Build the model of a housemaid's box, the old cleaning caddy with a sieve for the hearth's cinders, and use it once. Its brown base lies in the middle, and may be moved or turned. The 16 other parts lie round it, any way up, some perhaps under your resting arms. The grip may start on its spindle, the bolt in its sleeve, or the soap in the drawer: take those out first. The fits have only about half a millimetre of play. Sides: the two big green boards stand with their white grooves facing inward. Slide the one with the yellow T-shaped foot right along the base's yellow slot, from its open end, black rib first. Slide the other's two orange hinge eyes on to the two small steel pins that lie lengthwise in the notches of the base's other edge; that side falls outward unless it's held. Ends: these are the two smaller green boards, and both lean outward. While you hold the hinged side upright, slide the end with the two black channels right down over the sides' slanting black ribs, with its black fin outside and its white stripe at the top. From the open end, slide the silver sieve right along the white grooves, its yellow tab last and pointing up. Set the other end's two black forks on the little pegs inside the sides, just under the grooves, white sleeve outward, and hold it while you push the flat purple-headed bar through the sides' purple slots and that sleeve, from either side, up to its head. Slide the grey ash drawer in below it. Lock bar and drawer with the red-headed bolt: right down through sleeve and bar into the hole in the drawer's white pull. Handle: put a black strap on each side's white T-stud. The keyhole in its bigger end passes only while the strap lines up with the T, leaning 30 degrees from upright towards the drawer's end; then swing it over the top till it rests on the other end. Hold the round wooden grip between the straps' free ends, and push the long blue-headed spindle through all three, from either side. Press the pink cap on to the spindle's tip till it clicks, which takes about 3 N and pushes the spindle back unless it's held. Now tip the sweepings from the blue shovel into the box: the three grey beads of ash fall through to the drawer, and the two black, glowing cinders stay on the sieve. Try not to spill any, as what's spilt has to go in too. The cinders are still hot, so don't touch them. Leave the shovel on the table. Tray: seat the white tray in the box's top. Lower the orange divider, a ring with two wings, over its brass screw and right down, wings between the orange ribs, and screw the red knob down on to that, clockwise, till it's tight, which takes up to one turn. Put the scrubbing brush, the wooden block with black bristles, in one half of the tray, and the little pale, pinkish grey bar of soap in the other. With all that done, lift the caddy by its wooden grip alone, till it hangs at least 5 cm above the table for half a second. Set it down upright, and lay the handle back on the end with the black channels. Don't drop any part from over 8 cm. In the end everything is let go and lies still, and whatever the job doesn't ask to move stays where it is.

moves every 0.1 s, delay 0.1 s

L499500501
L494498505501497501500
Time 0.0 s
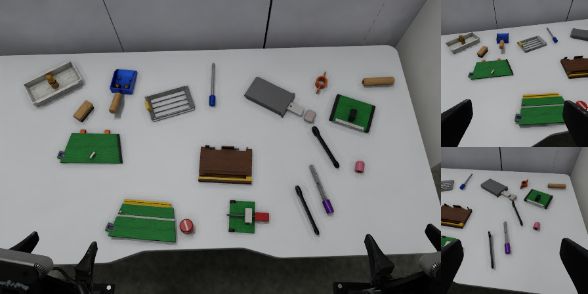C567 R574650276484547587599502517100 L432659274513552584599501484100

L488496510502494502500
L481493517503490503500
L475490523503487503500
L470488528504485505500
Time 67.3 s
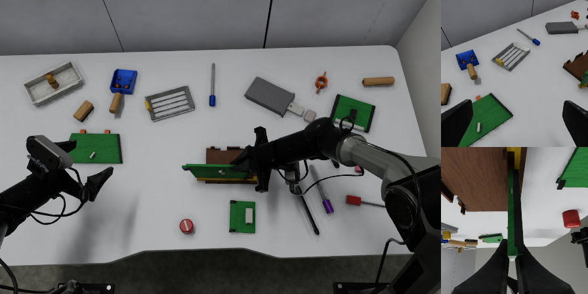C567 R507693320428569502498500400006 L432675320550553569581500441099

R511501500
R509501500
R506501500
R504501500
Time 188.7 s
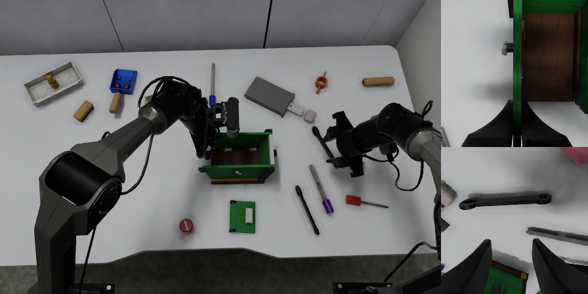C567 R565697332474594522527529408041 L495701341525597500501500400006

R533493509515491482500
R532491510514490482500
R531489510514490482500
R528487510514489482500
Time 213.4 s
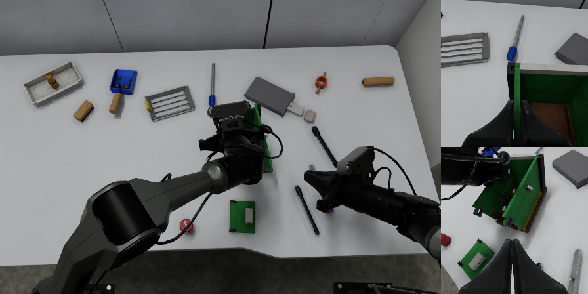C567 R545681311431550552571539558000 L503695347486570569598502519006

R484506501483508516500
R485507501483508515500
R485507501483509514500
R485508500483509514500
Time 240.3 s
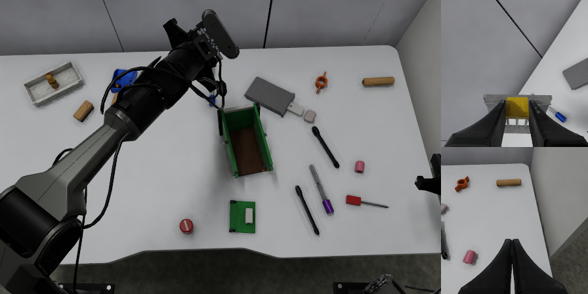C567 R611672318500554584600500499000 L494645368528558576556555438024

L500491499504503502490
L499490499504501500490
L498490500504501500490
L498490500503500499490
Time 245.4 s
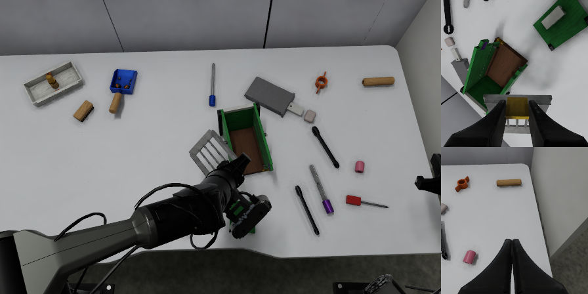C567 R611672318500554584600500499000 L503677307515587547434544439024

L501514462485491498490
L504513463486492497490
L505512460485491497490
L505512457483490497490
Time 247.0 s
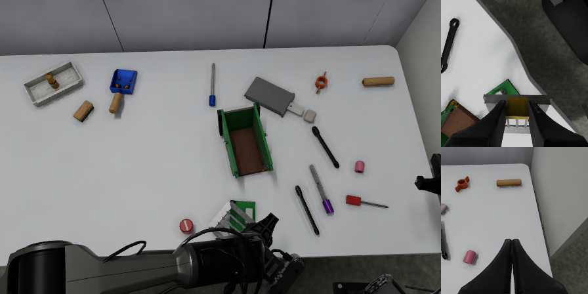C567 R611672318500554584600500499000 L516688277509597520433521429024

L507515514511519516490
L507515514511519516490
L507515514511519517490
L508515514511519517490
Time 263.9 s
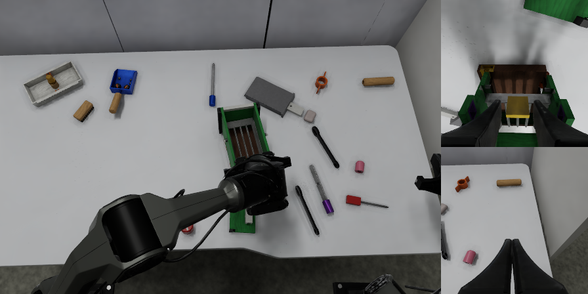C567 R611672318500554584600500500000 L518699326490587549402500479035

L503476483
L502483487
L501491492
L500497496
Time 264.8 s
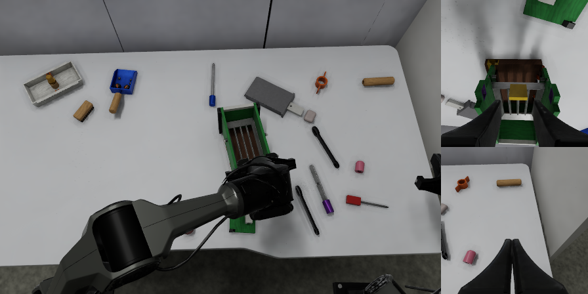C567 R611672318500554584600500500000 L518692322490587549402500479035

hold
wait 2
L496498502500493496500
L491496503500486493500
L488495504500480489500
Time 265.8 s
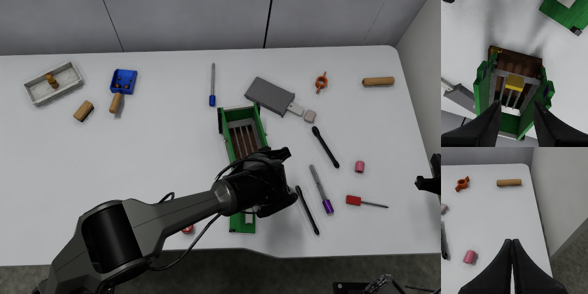C567 R611672318500554584600500500000 L516688323491587548411515456035

R475501518505497512500 L484499504501479490500
R474501519505497513500 L487500504500483492500
R469501520505498516500 L487500504501484492500
R465502521504498518500 L486500504501482491500
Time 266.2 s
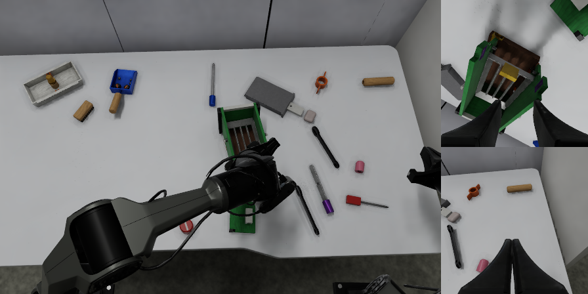C567 R606672322493551586600510502000 L512687323490588547424524440035

R470502517503498516500 L488501503500485493500
R469502516502498516500 L488500504501484492500
R464502516502497518500 L487499504501483491500
R469502513502498515500 L488501503501485493500
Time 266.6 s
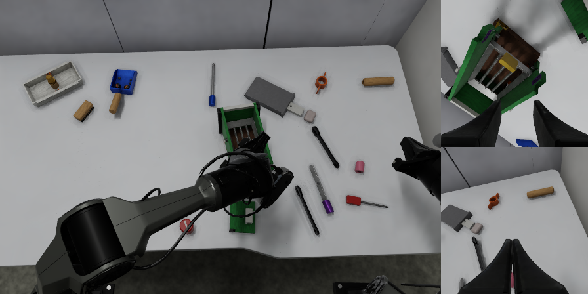C567 R596672328483546587596526505000 L509686324490588546437530428035

R467503512501498517500 L488500504501484492500
R463504513500498518500 L488500504501483491500
R468503510500498515500 L489501504501486493500
R466503509499499516500 L489500504501485492500
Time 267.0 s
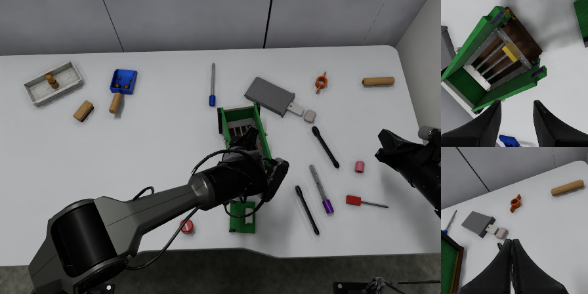C567 R586673333473542587590543507000 L506685324490588546453536419035

R461504508498498518500 L488500504501483491500
R467504506498499515500 L489500503501486492500
R465506505497499516500 L489500503501485492500
R462507505496499517500 L489500503501483491500
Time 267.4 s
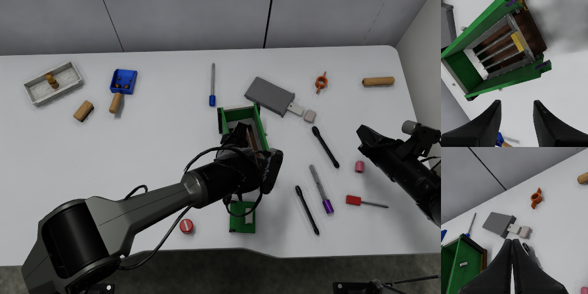C567 R575674336466538586582557507000 L503683325490589545469540414035

R467506503496499515500 L490501503501486492500
R465506501495499515500 L489501503501485491500
R461508500494499516500 L488501503501483491500
R465508499495499514500 L490501503501485492500
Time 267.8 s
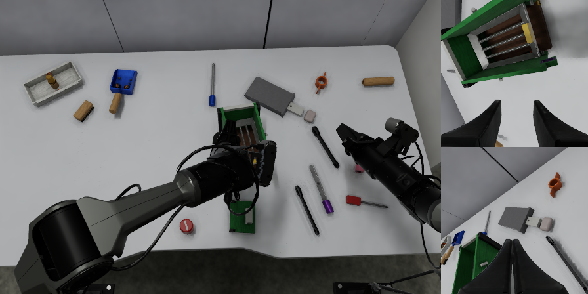C567 R565677337459537584572570505000 L500682325490589545486544411035

R465509497494500514500 L490501503501485491500
R462511495493500515500 L488501502501484491500
R466510495493500513500 L490501502501485492500
R465511492492500513500 L490501502501485492500
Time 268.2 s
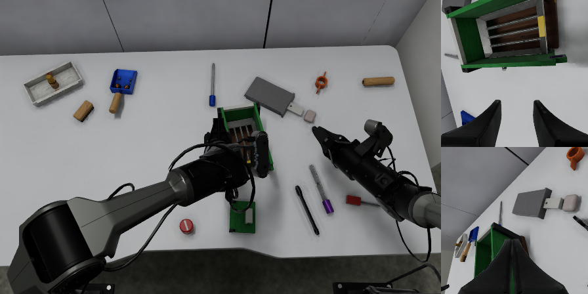C567 R553680337453536581560580499000 L497681325490589545504546411035

R463513490491500513500 L489501502501484491500
R465513489491500512500 L489501502501485492500
R466515487490501511500 L489501502501485491500
R465516485489501511500 L489501502501484491500
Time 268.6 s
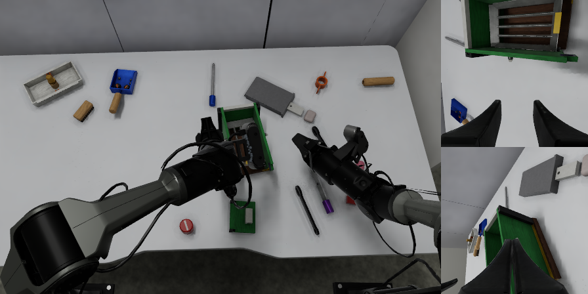C567 R542684334448538577550586491000 L494680326491589545521546414035

R466517483489501510500 L490501502501485491500
R467518480488502509500 L490501502501484492500
R468520477488502508500 L490502501502485492500
R469521476488502507500 L490502501502484492500
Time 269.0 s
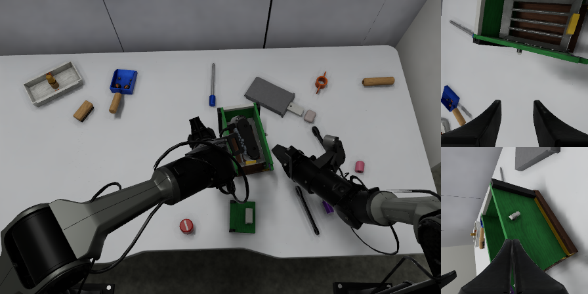C567 R530690329445542573540589479000 L492679326491589545538545419035

R472522474488503506500 L490502502502484491500
R471527468486501504500 L490501504502484491500
R473526467487501503500 L491501504502485492500
R482517476492500502500 L492502505502483491500
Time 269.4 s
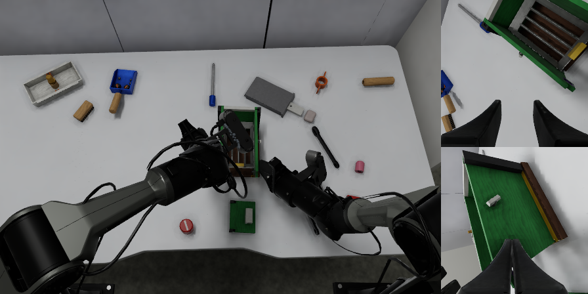C567 R522696322446548569533588465000 L489679326491588546555543428035

R491508486496500501500 L494502506502480489500
R496502493 L496503507503478488500
R497501495 L498504508503477488500
R497501495 L502504510503477488500
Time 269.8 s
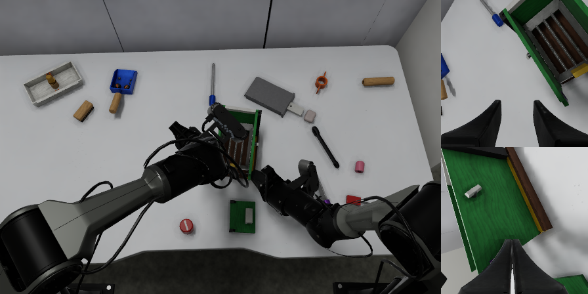C567 R519699318446551567531586460000 L488679327491588546572538442035

R497501495 L505505513503477488500
R497501495 L508506515503477488500
R497501495 L510507516503477488500
R498500496 L513508517502477488500
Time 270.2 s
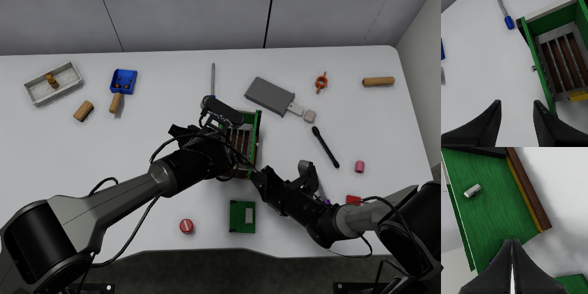C567 R519700318446551567531586460000 L490679330492587548588529462035

R498500496 L515509518502477488500
R498500496 L516511518502476489500
R498500496 L516513518502476489500
R498500496 L510510513502483493500
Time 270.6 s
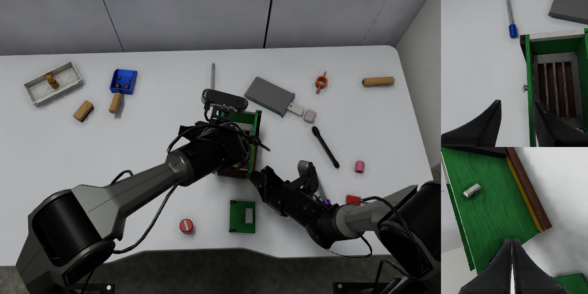C567 R519700318446551567531586460000 L496681336491587548597518485035

R498500497 L509510511502485493500
R499500498 L509510510501486493500
L509510511502486493500
L505509508501490496500
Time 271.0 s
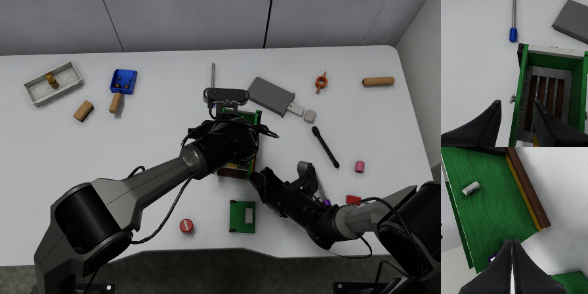C567 R518700317446551567532586460000 L500684339491587549600510501035

L504508507501491497500
L504508507501491497500
L504508507501491496500
L504509507501491496500
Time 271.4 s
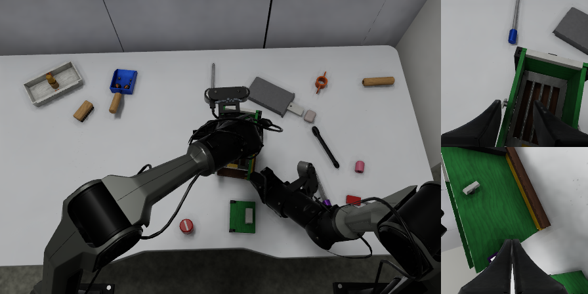C567 R518700317446551567532586460000 L502685341490587549599505511035

L504509507501491496500
L504508506501491496500
L501506505500494498500
L500505503500496499500
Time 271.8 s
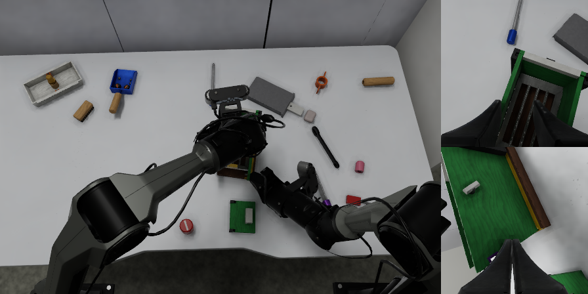C567 R518700317445551567532586460000 L504687342490586549598501518035

L499504502
L498504502
L498504502
L498504502
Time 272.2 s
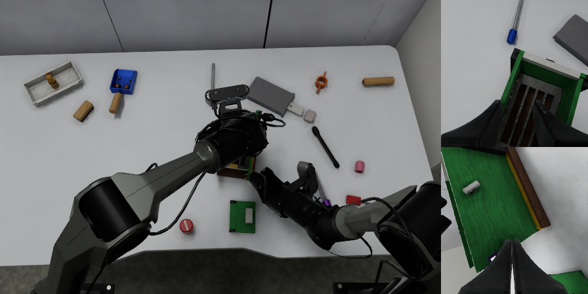C567 R518700317445551567532586460000 L504687342490586549598500520035

L498504502
L498504502
L498504502
L499503502
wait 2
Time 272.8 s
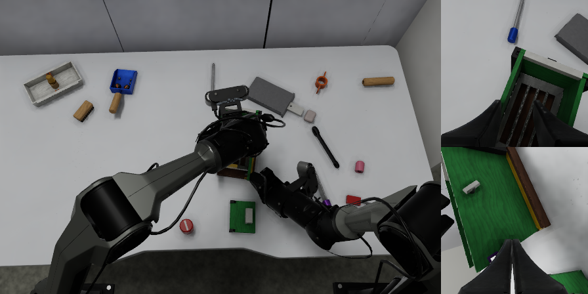C567 R518700317445551567532586460000 L504688342489587549598501521035

hold
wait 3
L497502505500508499500
L494506509500516499500
L491509512500522499500
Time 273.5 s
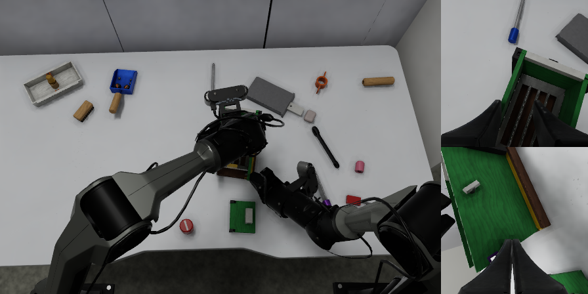C567 R518700317445551567532586460000 L503689343490587549598501518035

L492509511500524498500
L496506506500518498500
L498505504501515498500
L498505504501512498500
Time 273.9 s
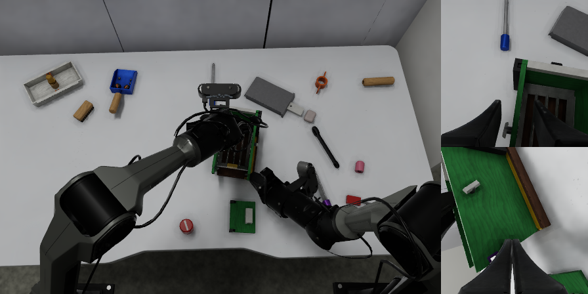C567 R518700317445551567532586460000 L500692347502587549600500497035

L499505503500512498500
L500503501500509499500
L500503501500505499500
L501504501
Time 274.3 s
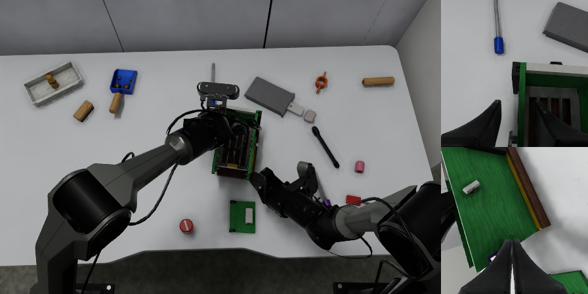C567 R518700317445551567532586460000 L499694349508587549599499487035

L502506502
L502507501
L501506500
L501504500
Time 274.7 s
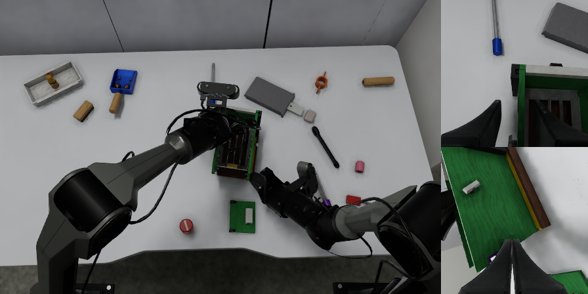C567 R518700317445551567532586460000 L499695350509587549599498486035

L501502500
L502502499
L502502499
L502501499
L502501499
L502501499
L502501499
L502501499
L501501499
L501501499
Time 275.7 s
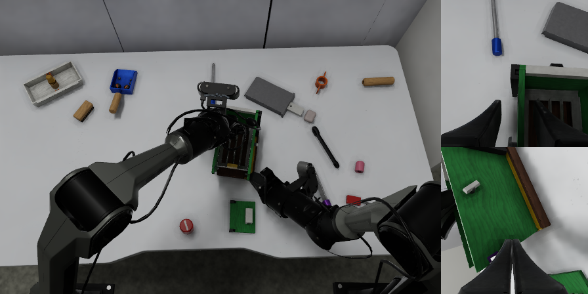C567 R518700317445551567532586460000 L500695350509586549599498486035

L500501499
L500502498
L500502498499500500466
L500502498499500500466
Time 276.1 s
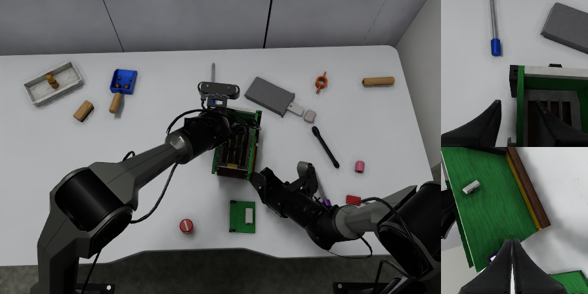C567 R518700317445551567532586460000 L500695350509586549599497486028

L500502498499500500480
L499502499
L499501499
L499501499
L499501499
L499501499
L499502499
L499501499
L499501499
L499501499
L499501499
L499501499
L499501499
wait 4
R495499501500504500500
R489500502500507500500
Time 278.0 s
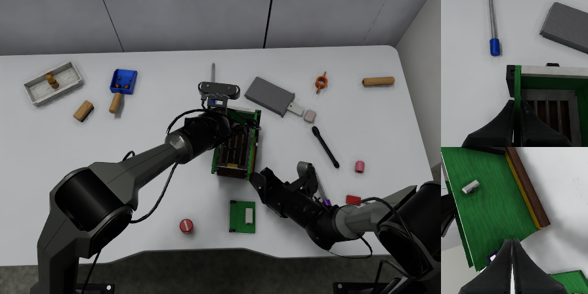C567 R518700317445551567532586460000 L500695350510586549599497485006

R485499503500510500500
R483499505500512500500
R480497506500512501500
R478496506501511501500
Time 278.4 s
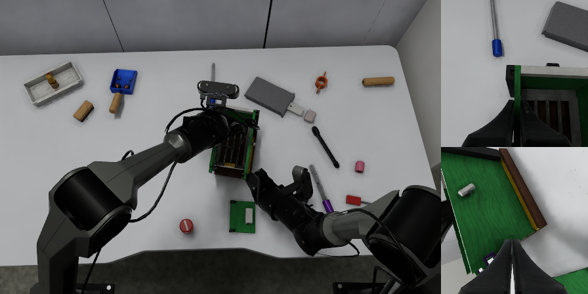C567 R516701317455552572528585456000 L499695350509587549599499484006

R475495505501511502500 L504501495
R473493505502510502500 L506501492
R479490507503507503500 L506501492
R484490508503507503500 L506501491
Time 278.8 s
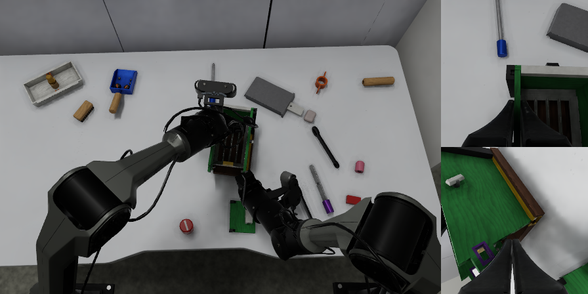C567 R511703317465555576525584451000 L498695351508587549599499487006

R484487509504507503500 L506501491
R481486509504507504500 L506501491
R482486508504505504500 L507501491
R481486509504503504500 L507501491
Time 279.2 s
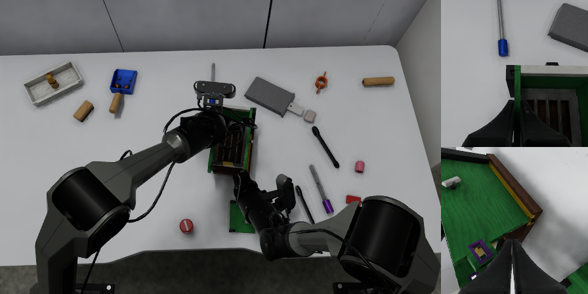C567 R510703318472555579522583449000 L497695351507586550599499487006

R480486510504502504500 L508501491
R481486512505501504500 L508501491
R483486513505500504500 L509501490500503499496
R489487511504500504500 L509501491500504500496
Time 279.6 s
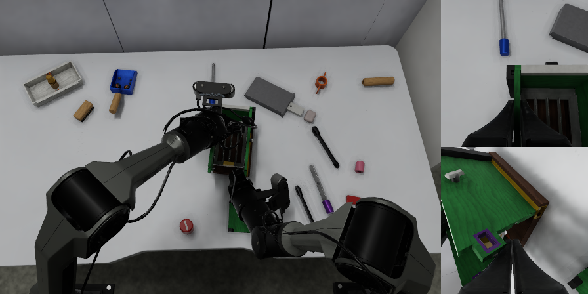C567 R507702320474553580519585450000 L497695350507586550599498489006

R497496504 L508501492500504500496
R499499502 L508501493500505500496
R499499502 L507501494500505500496
R499499502 L507501494500505500496
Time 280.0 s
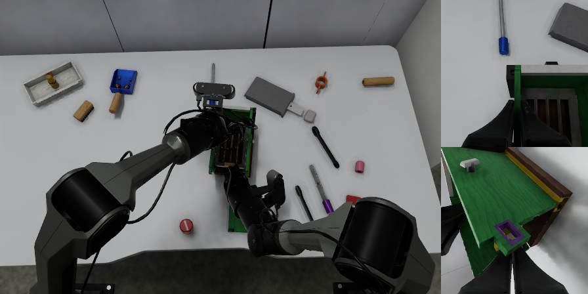C567 R505700321472551581518586452000 L497695350507586550599498489006

L508501494500505500496
L508501494500505500496
L507501494500505500496
L507501494500505500496
L507501494500505500496
L508501494500505500496
L507501494500505500496
L507501494500504500496
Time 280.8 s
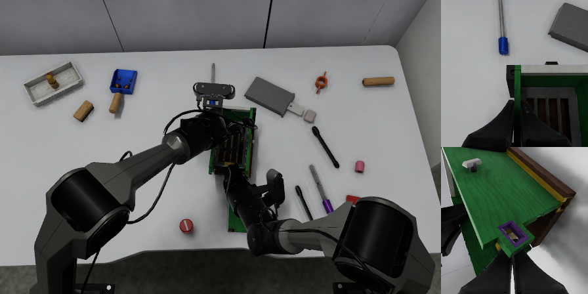C567 R504699321472550582517586453000 L497695350507586550599498489006

L507501494500504500496
L503501498500504500520
L498500502500504501520
L498500502500503501514
L497497505501503501500
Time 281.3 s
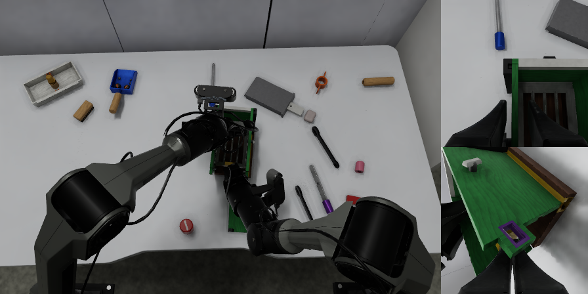C567 R505699321472551582517586452000 L498696348509587548599496488024

L496489501502503501500
L495482496502503501500
L494475493502502501500
L495471491502502502500
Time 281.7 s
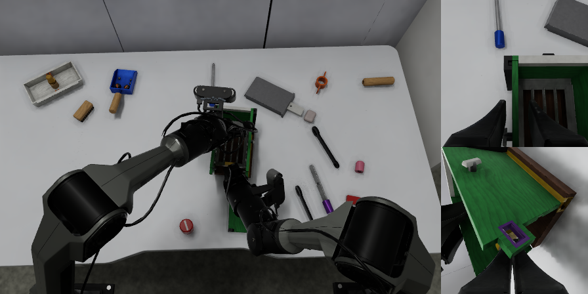C567 R505700321472551582517586452000 L498694347510587548599496488024

L495478495502502502500
L495487498501502502500
L495493502501502502500
L495495503501502502500
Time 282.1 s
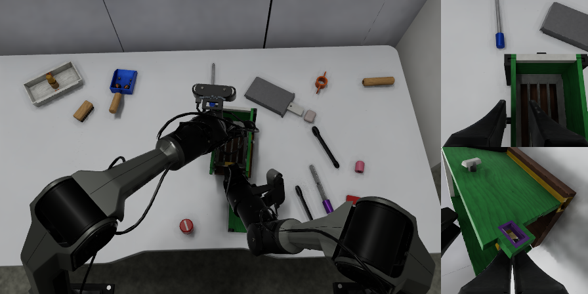C567 R505700321472551582517586452000 L498689344510587548599496488024

L495495503502502502500
L495495504502502502500
L495494504502502502500
L496493504502503502500
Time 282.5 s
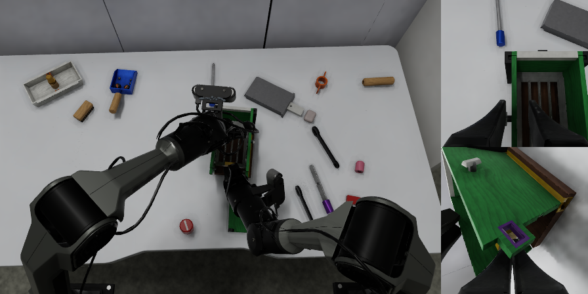C567 R505700321472551582517586452000 L498689344510588547599496488024

L496494505502503502500
L496494505502502502500
L496493505502502502500
L496493505502502502500
